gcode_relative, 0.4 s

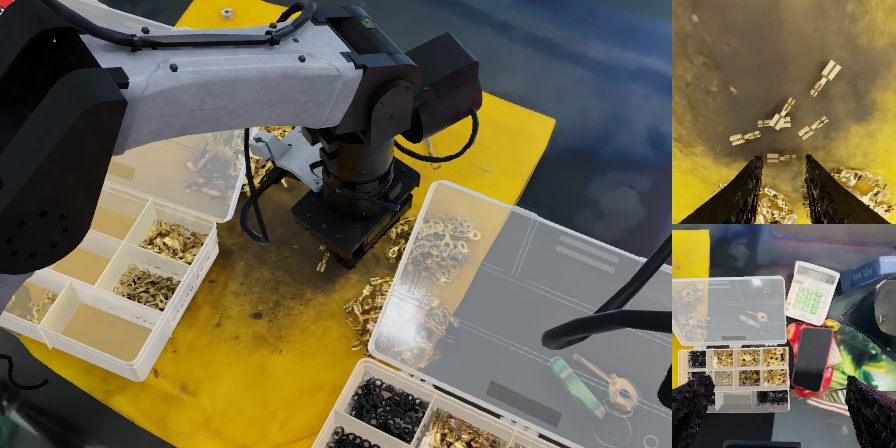R 281 -276 306, 47 1 -88, 1 -100 0, 94. L 390 48 19, -1 0 -100, 99 -16 -1, 32. Camera 18 -161 739, 45 28 -85, 52 -86 -1

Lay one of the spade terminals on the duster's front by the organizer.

T2 G91 G1 X-2.5 Y1.1 Z-9.3 A0.4 B1.0 C0.0 S32.6
